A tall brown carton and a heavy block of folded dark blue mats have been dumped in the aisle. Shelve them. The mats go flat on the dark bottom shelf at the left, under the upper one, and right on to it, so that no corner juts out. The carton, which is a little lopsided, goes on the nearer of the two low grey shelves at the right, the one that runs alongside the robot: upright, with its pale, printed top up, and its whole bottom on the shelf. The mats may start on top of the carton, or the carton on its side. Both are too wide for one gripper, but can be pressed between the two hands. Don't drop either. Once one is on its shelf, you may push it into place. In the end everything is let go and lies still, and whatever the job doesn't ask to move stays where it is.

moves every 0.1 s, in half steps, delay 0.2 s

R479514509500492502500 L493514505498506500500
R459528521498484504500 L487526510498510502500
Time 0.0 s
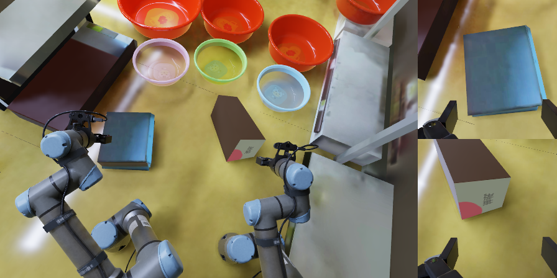C566 R596740335505587548599500490088 L410737354502587550600503491088

R425552537498470504500 L475548519498518502500
R407566546497464506500 L471558524498524502500
R384582554501456506500 L464574530498532502500
R380586555503452506500 L464578532498534502500
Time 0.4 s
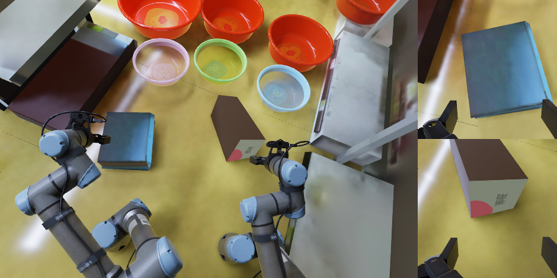C566 R587746339498588548600502502088 L408743356505587548599504483088

R374588554507450507500 L459584533499538504500
R374588554509450507500 L459584533502540502500
R372588554513450508500 L457588535504542502500
R374588554513448506500 L455590537504544502500
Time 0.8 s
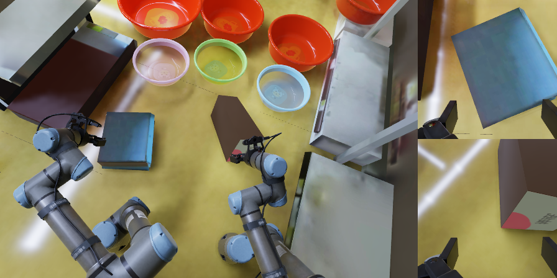C566 R568760348482587546596505528088 L402755361513588546593505465088

R374588552515446506500 L453596538503548504500
R374588552517446506500 L450598540505550505500
R372590552521446507500 L450602540507550505500
R372590552521446507500 L452604540507552505500
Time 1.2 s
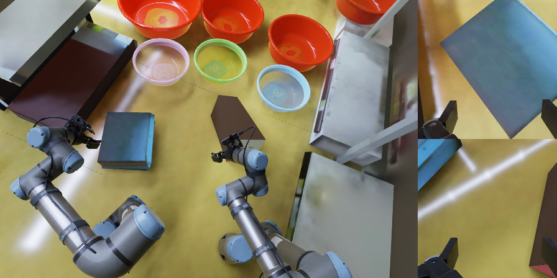C566 R542778359460581544579505562088 L393774369525587542577508437088

R375590550523446507500 L455606537509552505500
R375588550523448509500 L457606537512552504500
R383578547523454509500 L463596534514546502500
R393572545521458507500 L470586532514542502500
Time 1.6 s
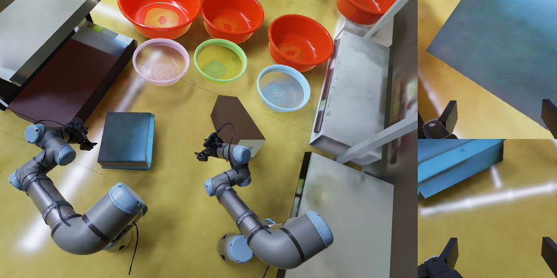C566 R519795368442572538553498585088 L384793376535586536552514416088

R413560537519466507500 L478568527512534502500
R423552532517470506500 L481560524512528502500
R432546527515476506500 L485552520510522501500
R432546527516476504500 L488554519512522502500
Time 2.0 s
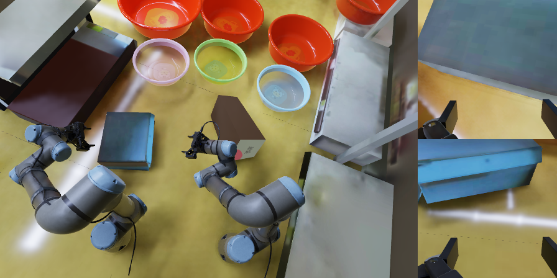C566 R500807376430565531530488594088 L379809381543584533529522407088

R428552529515476506500 L489556521510522499500
R421554532517474506500 L491562521512524500500
R413562535519472509500 L495568524512522498500
R409564537521472507500 L499572522514524498500
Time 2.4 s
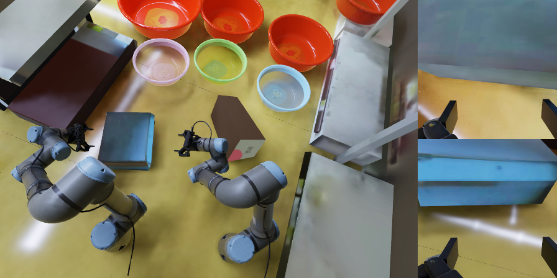C566 R487816381424559525516479596088 L377819384548582532515529405088

R413560531517476506500 L505566521513520496500
R420552526515482506500 L510558517510516497500
R437536518509488505500 L517540512506510497500
R450526514508492503500 L519530509504506499500
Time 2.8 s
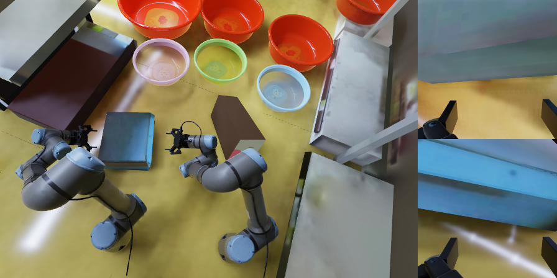C566 R471827387418553519502468595088 L377831388554578532503536407088

R467512506504496501500 L518514504
R477508503 L516508502
R490502503 L510502499
R496500501 L504500501
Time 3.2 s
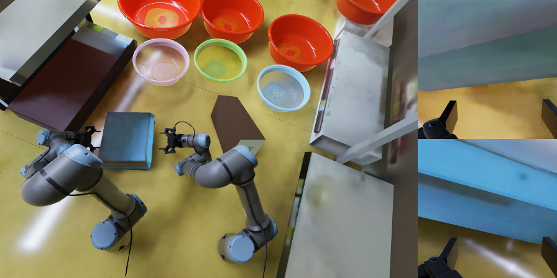C566 R463832389416551517498464593088 L380836389555577532500538408088

hold
hold
R486502502 L506500503
R471504502 L512500504
R459504503 L516500504
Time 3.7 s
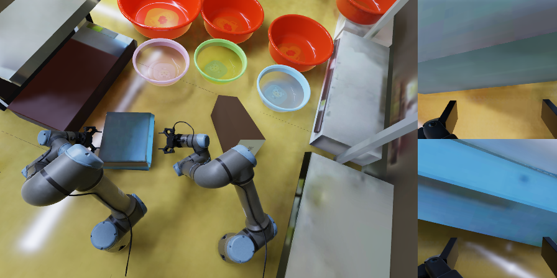C566 R462832389416551517498464593088 L381836389556577532500538408088

R462504501 L516500502
R462504501 L516500502
R462506501 L516500502500502502500
R469504502 L514498502
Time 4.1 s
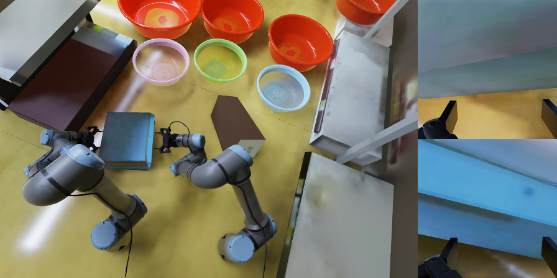C566 R456833389416551517498464593088 L384836390555577532500538408088

R480502501 L514498500
R488502500 L514500500
R486502500 L514500500
R490502501 L508500501
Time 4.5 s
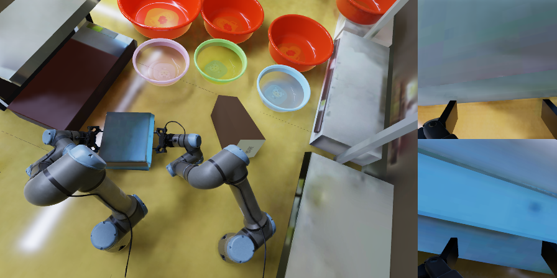C566 R451833390416551518498464593088 L386836390555577531499538408088

R490502499 L510500499
R492502497 L510500499
R494500497 L508500499
R494500497 L508500499
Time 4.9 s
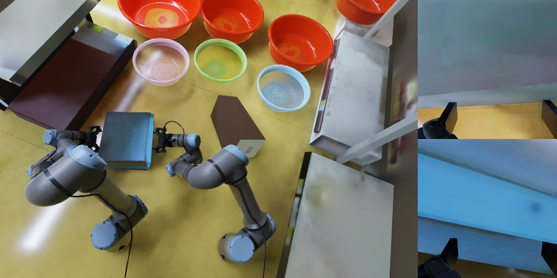C566 R450833390416551518498464593088 L386836390555578532499538408088

R494500497 L508500499
R494500497 L508500499
R494500497 L508500499
R494500497 L508500499
R494500497 L508500499
R494500497 L508500499499498496500
R494500497500496502500 L508500499
R494500497 L508500499
R494500497 L510500499
R494500497 L510500499
R494500497 L510498499
R492498497 L510496501
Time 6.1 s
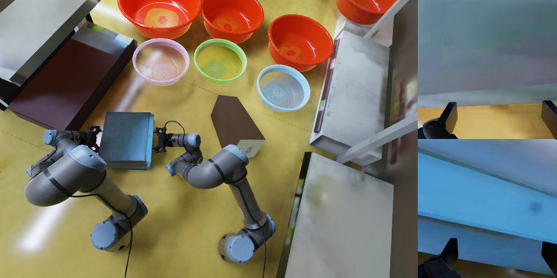C566 R450833390415550517497464593088 L387836390555577532500538407088

R493496495 L510496501
R493494495 L510496501
R495494495 L510494499
R493492495 L510494499
R493490495 L510494499
R493490495 L510494501
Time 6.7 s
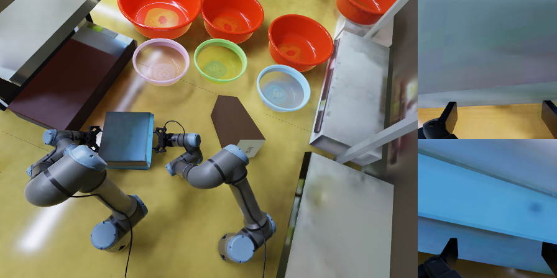C566 R450833390416551517497464593088 L387835390555577532501538407088

R493488495 L510494501
R493486495 L508494501
R493484495 L508492501
R492482497 L508490501
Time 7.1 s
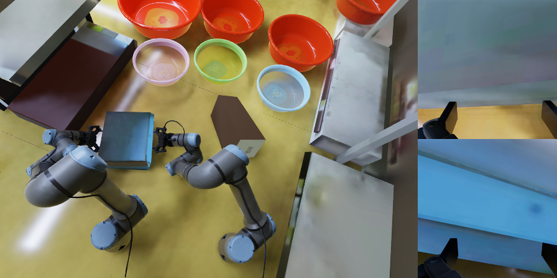C566 R450833390416551517497465593088 L387835390555577532501538407088

R490480497 L508488501
R490476497 L508484501
R491470495 L508478501
R493464495 L508472501
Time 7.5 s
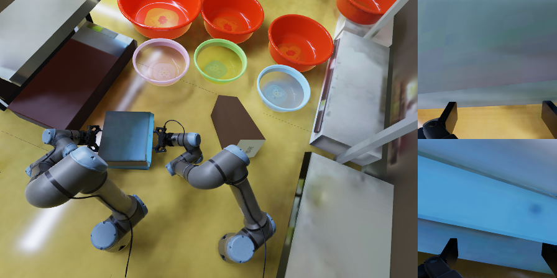C566 R450832390416551517497465594088 L387833390555577532501538407088

R493462495 L510470501
R493462495 L508472501
R493466495 L508474501
R493476495 L508484501
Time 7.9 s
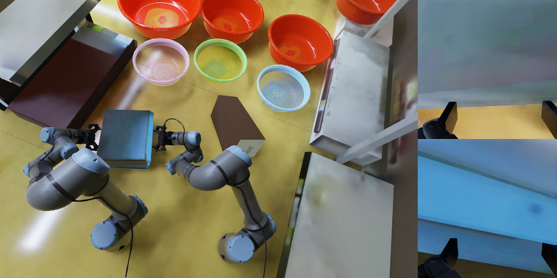C566 R450827390416551517497465593088 L387829390555577532501538407088

R493484495 L508492501
R493490495 L508498501
R493490495 L508498501
R491490495 L508498501
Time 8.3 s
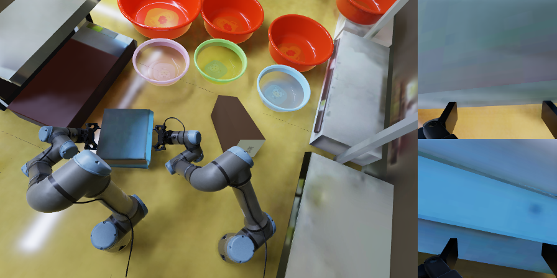C566 R450825390416551517497465593088 L387826390555577532501538407088

R491490495 L508498501
R491490495 L508498501
R491490495 L508498501
R491490495 L508498501
R493490495 L508498501
R492490497 L508498501
R491490495 L508498501
R491490495 L508498501
R490490497 L508498501
R486478496 L504486502
R482464498 L499474504
R470438500 L487448506
R461420503502500502500 L479432509
R444400509 L460412515
R432394511 L449404520
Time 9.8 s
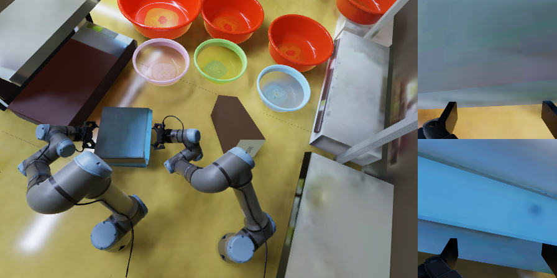C566 R448819391416551517497465594088 L385820391555577532501538407088

R417394517 L434404524500502500500
R409400516502500500500 L428412527
R426430513 L445442521
R447452505 L464468513
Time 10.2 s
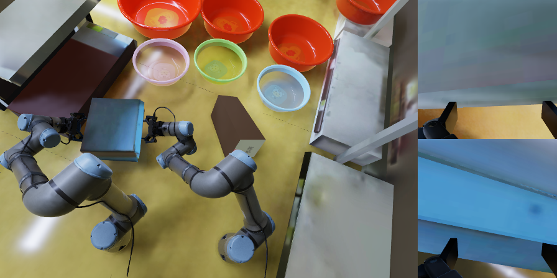C566 R437803394416551518498465594088 L373804394555577532500538407088

R464472501 L483486508501502496500
R462476501 L481486510
R464478501 L481486510
R464478501 L481486510
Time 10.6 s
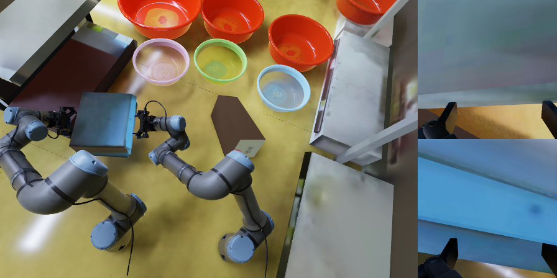C566 R429795396416552519499464593088 L366797397555577532500538408088

R464478499 L481484508
R468480500 L485488506
R468484500 L485490506
R464486499 L483492508
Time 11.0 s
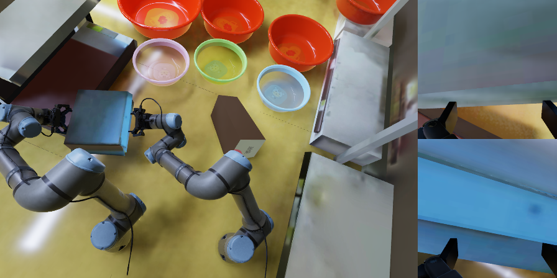C566 R424792398416551519499464593088 L360794398555577532499539408088

R460484501 L479492509
R460484499 L477492509
R460484499 L477492509498502498500
R460484499500500502500 L477490509
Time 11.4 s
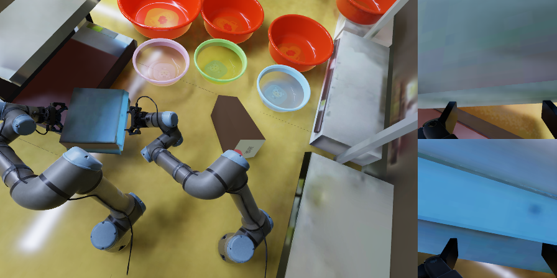C566 R419791399416552519499464593088 L355792399555577532499539408088

R460486501 L479490509
R466488500 L485494508
R466488500 L483496508
R464490497 L481498508
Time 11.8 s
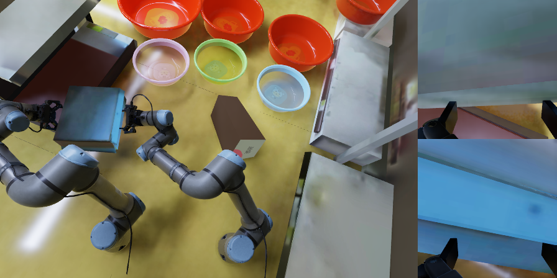C566 R413789400416551519500465594088 L350791401555577531499538408088

R458490499 L475498509500502498500
R460492499 L477498509
R460492501 L475498509
R460492499502500500500 L477498507
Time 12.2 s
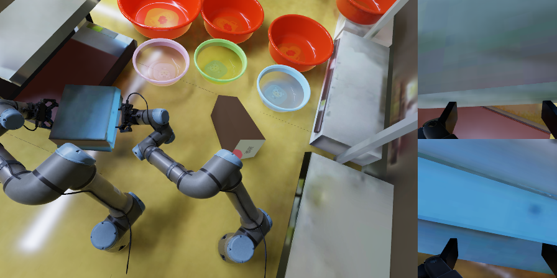C566 R408788401416551519500465593088 L345790402556577531499538408088

R458492499 L477498507
R466492498 L483498506
R464492497 L483500508
R464494497 L481502508
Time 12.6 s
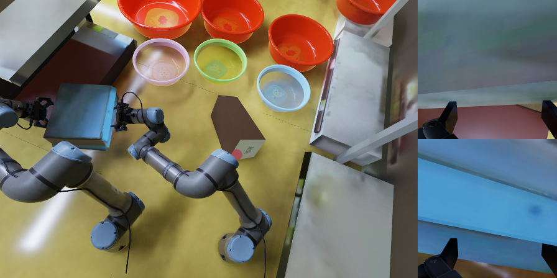C566 R403788402417552520500464593088 L340790403556577531498539408088

R458496499 L475504509
R458498499 L475504507500502498500
R458498499 L475504507
R458496497 L477502507
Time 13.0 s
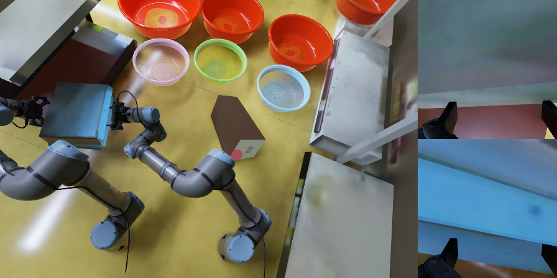C566 R398788403417552520500464593088 L335790404556577531498538408088

R460496497 L477504507
R466496496 L483502506
R464498495 L483506506
R464500495 L481506506
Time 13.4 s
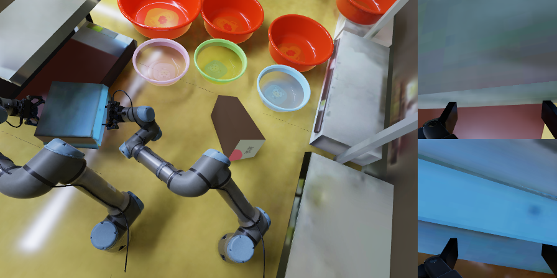C566 R391788404417552520500464593088 L328790406556577531498539408088

R458502497 L477508507
R460502495500500502500 L477508507498502498500
R458502495 L477510507
R458502495 L477510505
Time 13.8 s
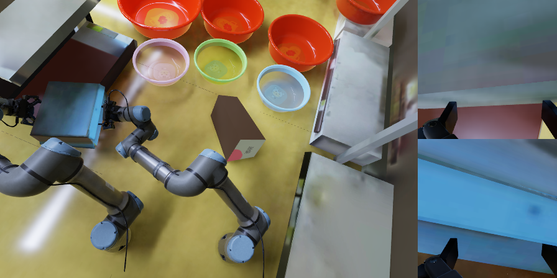C566 R386789405417552520500464593088 L323791406556577531498539408088

R458500497 L477508505
R466500496 L483506506
R467502494 L485510506
R467504494 L483512506
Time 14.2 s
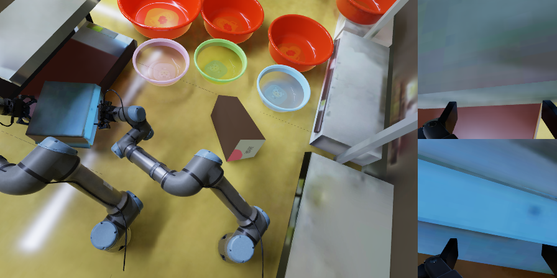C566 R381791406417552521501464593088 L318793407556577531497538408088

R460506495 L477514505500502498500
R460506495 L477512505
R460508495502500500500 L477514505
R463506493 L479514505
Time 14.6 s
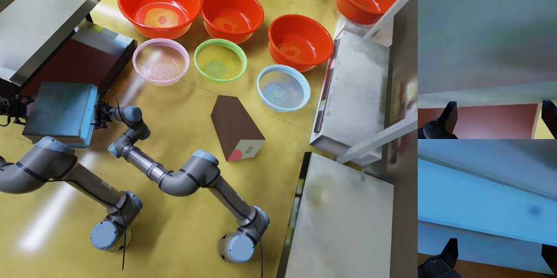C566 R376792406417552521501464593088 L313795408556577530497538408088

R463506493 L479514505
R467504494 L485510504
R469506494 L485512504
R469508494 L486514502
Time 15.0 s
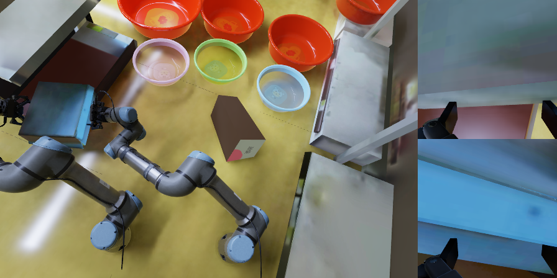C566 R370795407417552522501464593088 L307797409556577530497539408088

R467510492 L485516504
R469506492 L488514502
R473506492 L489514505
R473504490 L492512503
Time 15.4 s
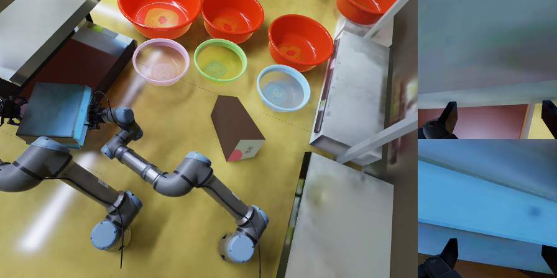C566 R366797407417552522501464593088 L303799409556577531497539408088

R477504491 L494512503
R481500491 L498508502
R481502491 L499508504
R481502491 L499508504498502498500
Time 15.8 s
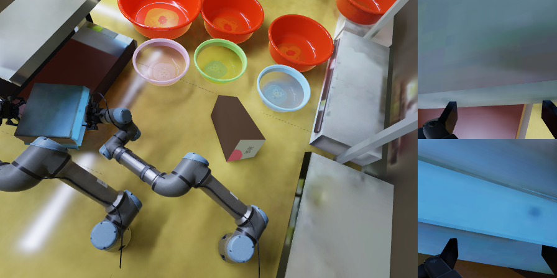C566 R363799407417552522501464593088 L300801409556577531497539408088

R481502491 L498510502
R483502490 L500510502
R485500490 L502510502
R485500490 L502508502
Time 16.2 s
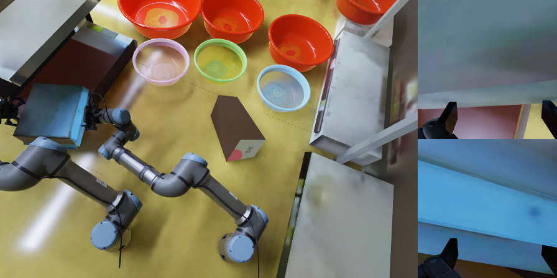C566 R361801407417552522501464593088 L298803409556577530496538408088

R485500492 L502506502
R485498492 L502506502
R487498492 L504506502
R487498490 L504506502
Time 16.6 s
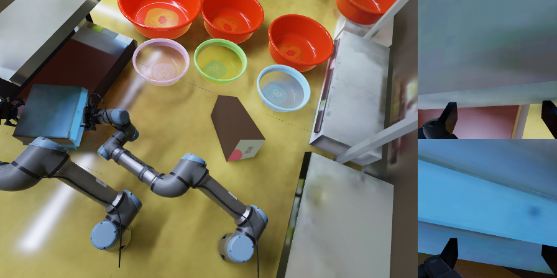C566 R360802407417552522501464593088 L297804409556577530496538408088

R487498490 L504504502
R487498490 L506504503
R489498491 L506506501
R489498491 L506506501
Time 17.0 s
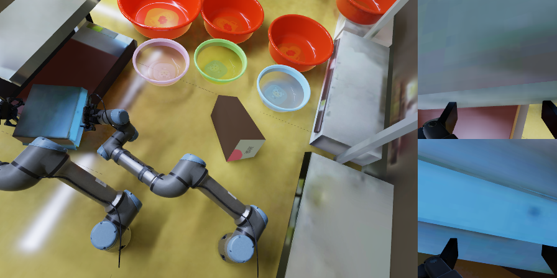C566 R359803407417552522501464593088 L296805409556577530496538408088

R489498491 L506508503
R489498491 L506508503
R489498491 L506506503
R489500491 L506506503
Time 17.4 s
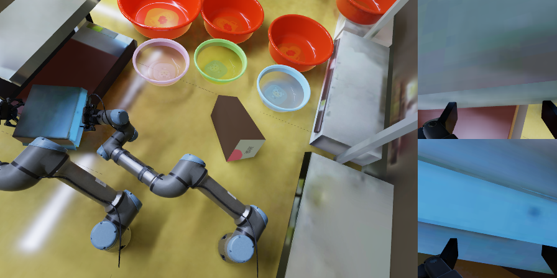C566 R359804407417552521501464593088 L296806409556577530496538408088

R489502491 L506508503
R491504491 L506508503
R491504491 L506506503
R491506491 L508506501
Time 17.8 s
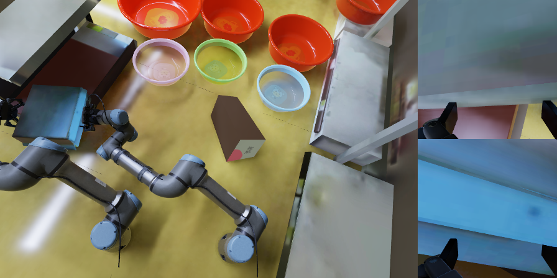C566 R358803408417551522502463593088 L295806409556577530496538408088

R493506491 L508506501
R493506491 L508504501
R493504491 L508502501
R493504491 L510504501
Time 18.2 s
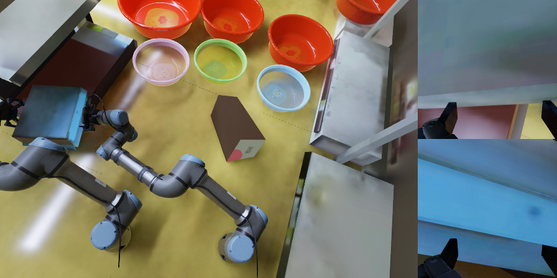C566 R358803407417551522502463593088 L295807409556577530497539408088

R493504491 L510504501
R493504491 L508504501
R493504491 L508502501
R493504491 L508502501
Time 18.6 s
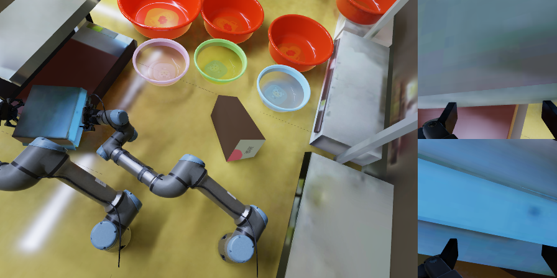C566 R358804407417551522502463593088 L295807409556577530496539408088

R493502491 L510502501
R493502491 L510502501
R501502490 L502504502
R509502489 L494504503
R524502489 L478504501
R535492496 L466504500
R536486503 L461502477497494496500
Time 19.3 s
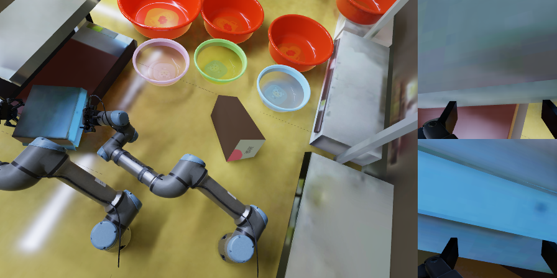C566 R359805406417552521501464593088 L294807410557577530496538408088

R530482502 L467500457493490493500
R526482501 L466498435491480493500
R528480502 L465496429489476493500
R528480502 L462490418489466494500
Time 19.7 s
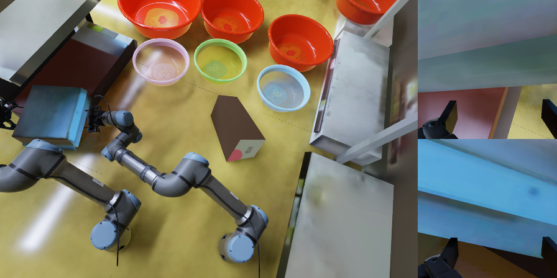C566 R365804406417552521501464593088 L288807405558576530502536407088

R528480502 L463488413489462494500
R526482499 L473488410488456496500
R524484501 L479488413488454496500
R520486501 L492490422490454497500
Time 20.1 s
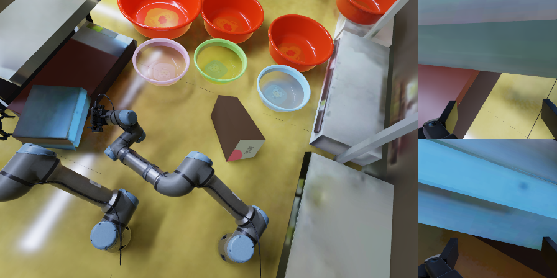C566 R369801406417552521501464593088 L282806392555576535519529406088

R518488500 L497490429493456495500
R516488500 L510490439493460495500
R514488500 L513490443493460493500
R514486502 L527490445495456493500
